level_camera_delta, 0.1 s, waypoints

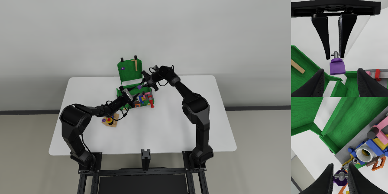R -8 800 557, -57 80 18, 61 56 -56, 17. L -57 799 505, 68 17 72, 54 54 -64, 38. Camera 991, 1 87 50, 100 -1 0

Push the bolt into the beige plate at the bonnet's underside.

R513494489491507505483 L502497498500501498501
